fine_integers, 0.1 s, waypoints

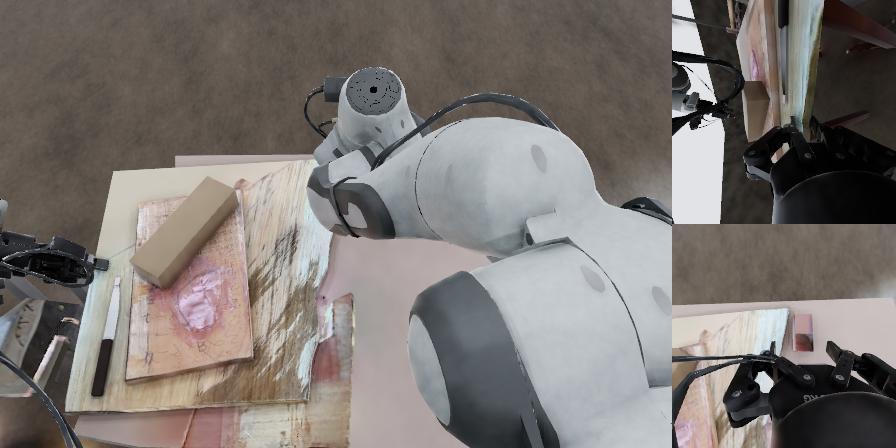R 745 -84 118, 42 -2 -91, -5 -100 0, 87. L 590 410 11, 5 -87 -50, -3 49 -87, 30. Camera 119 -25 853, 56 -1 -83, -1 -100 0
74483,-8383,11754,30552,-689,6796,8747,59041,41001,1062,-742,26933,-15649,3029

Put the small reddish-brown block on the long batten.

75197,-10656,11659,30606,-37,6938,8746,58977,41037,1062,-766,26947,-15602,0
